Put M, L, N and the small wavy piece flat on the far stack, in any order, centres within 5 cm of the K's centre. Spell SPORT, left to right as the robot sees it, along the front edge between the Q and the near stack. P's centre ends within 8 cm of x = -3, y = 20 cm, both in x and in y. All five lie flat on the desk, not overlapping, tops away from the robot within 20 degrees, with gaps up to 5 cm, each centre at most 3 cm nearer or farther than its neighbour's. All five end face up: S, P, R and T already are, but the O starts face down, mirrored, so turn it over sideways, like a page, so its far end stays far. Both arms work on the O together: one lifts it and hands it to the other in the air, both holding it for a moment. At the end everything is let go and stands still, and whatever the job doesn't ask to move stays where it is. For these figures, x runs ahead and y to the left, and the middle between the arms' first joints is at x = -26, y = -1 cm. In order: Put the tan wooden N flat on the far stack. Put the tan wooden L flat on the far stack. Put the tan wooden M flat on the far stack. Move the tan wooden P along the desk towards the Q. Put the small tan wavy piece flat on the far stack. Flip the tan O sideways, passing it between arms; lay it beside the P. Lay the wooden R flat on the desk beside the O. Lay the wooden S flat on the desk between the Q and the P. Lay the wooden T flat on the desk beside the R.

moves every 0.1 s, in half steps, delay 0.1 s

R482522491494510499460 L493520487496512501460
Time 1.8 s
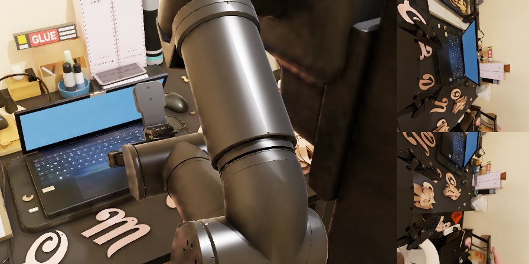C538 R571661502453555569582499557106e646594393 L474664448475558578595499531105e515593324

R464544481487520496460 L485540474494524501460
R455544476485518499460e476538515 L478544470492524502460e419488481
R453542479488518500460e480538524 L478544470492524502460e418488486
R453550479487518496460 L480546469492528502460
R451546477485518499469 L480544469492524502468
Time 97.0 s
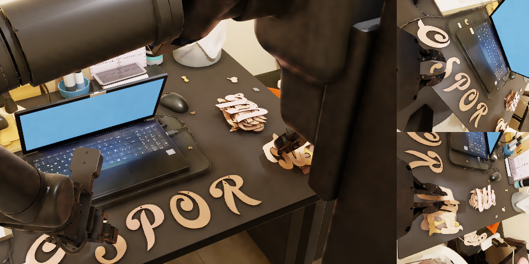C538 R553697485470586541590511542015e643614426 L453698419506586551599500487036e438567350

R475504454498478502490 L509478502500500500540
R477512464500490502490 L512478500498502500540
R476524462500494502490 L516472497496500501539
R472536452 L516464501496502501529
R479536465 L518470497496502499516
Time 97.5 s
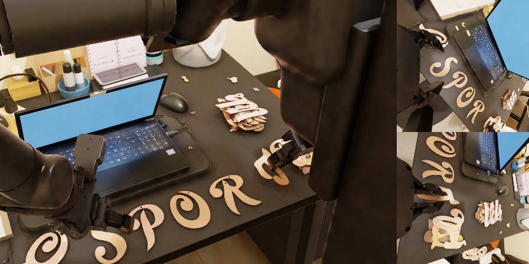C538 R547702474465586537584512552015e644614426 L455691420506586550599501487100e434559357

R486526478 L514480497498500498506
R490516490 L512480498
R494510499 L512478500498500500500
R494508501 L510478500
R494504501 L508486500
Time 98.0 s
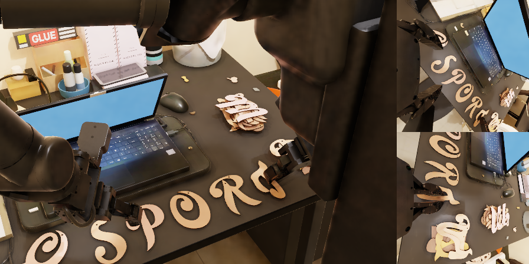C538 R546706471465586537584512552015e641615424 L457686419506587549599501487105e431552363

R494500501500500500514 L506490499498500500500
R494498501500500500510 L506488501
R496500501500500500508 L507486503
L506486501498500500500
L506484501
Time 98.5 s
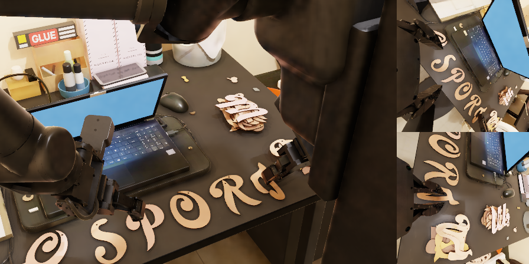C538 R545706471465586536584512552023e641615424 L458683419505588548599501487105e430549366

L504490501
L502496500
hold
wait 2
R498466519500498500500
R495432538500494498500
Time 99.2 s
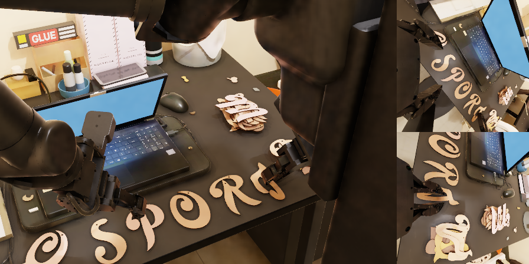C538 R545705470466587535584512553023e641616427 L459682420505588548599501487105e430547367

R490418573504488497540
R489428588503484495540
R491434600503480493540
R488436604503478493540
R492458575505488495540
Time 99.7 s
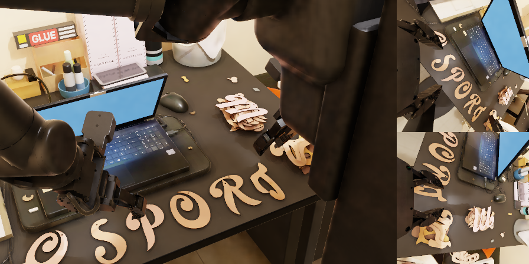C538 R543689487465590527575509566071e639618438 L459682420505588548599501487105e430547367

R497482539506498499533e486506513
R502500502500500500519
R502500498500502500508
hold
hold
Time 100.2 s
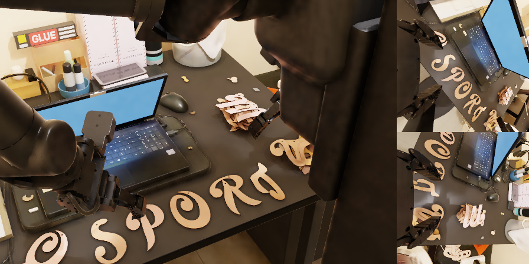C538 R543686492466589529575507566105e636620444 L459682420505588548599501487105e430547367

hold
hold
hold
hold
hold
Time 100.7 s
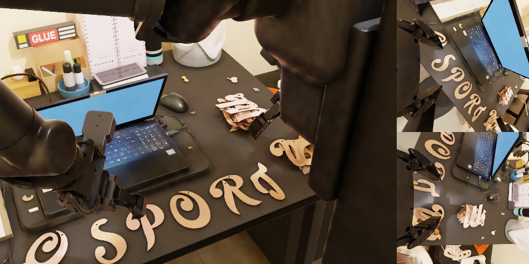C538 R543686492466589529575507566105e636620443 L459682420505588548599501487105e430547367

hold
hold
hold
hold
hold
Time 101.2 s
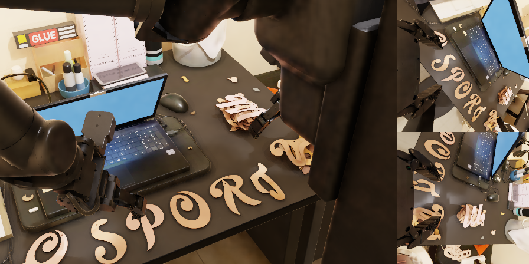C538 R543686492466589529575507566105e636620443 L459682420505588548599501487105e430547367

hold
hold
hold
hold
hold
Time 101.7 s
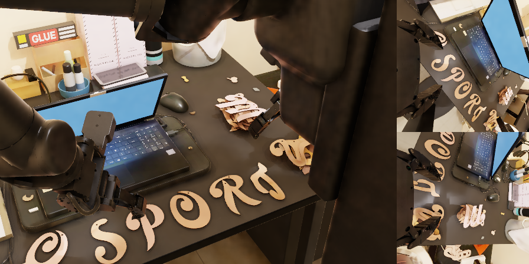C538 R543686492466589529575507566105e636620443 L459682420505588548599501487105e430547367

done
